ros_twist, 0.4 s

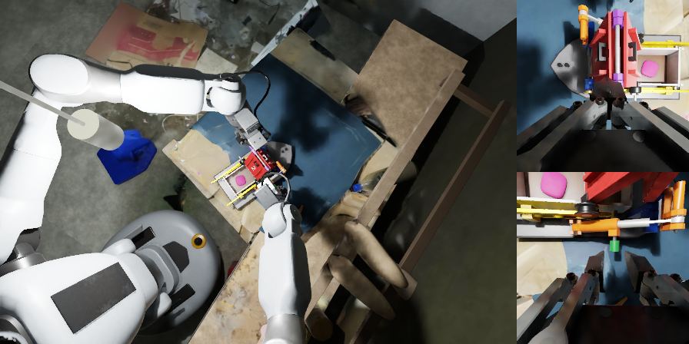R 552 -25 102, 20 27 -94, 98 -1 21, 27. L 584 125 163, 2 -41 -91, -100 0 -2, 0. Camera 463 -40 1087, 8 11 -99, 81 -59 0

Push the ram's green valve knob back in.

right_twist: {linear: {x: 0.000, y: 0.000, z: 0.000}, angular: {x: 0.00, y: 0.00, z: 0.00}}
right_gripper: {position: 0.026}
left_twist: {linear: {x: -0.021, y: 0.001, z: -0.010}, angular: {x: 0.00, y: 0.00, z: 0.00}}
left_gripper: {position: 0.000}
